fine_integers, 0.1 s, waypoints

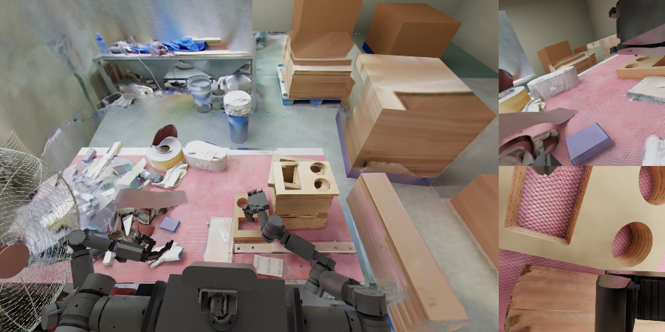R 571 -78 108, -2 -5 -100, -96 26 0, 124, tips -60 -28 152, -103 -169 146, -78 -190 142, -6 -90 64. L 357 431 162, 92 0 -38, 0 -100 0, 129, tips -62 47 147, -95 192 126, -74 219 119, -11 105 32. Camera -100 -66 1216, 67 3 -74, 5 -100 1
57127,-7824,10774,18782,-24632,450,12382,-6044,-2843,15183,-10260,-16932,14613,-7826,-18967,14218,-562,-9009,6411,35664,43122,16213,26101,73,17456,12900,-6164,4687,14666,-9473,19183,12610,-7364,21879,11920,-1104,10477,3232

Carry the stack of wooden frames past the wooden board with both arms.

57036,-7763,10634,18771,-24597,416,12400,-6029,-2836,15180,-10285,-16965,14606,-7856,-19011,14207,-564,-9004,6391,38351,39471,13115,28169,731,16262,12900,-6164,4704,14662,-9472,19183,12610,-7368,21884,11917,-1103,10477,3236
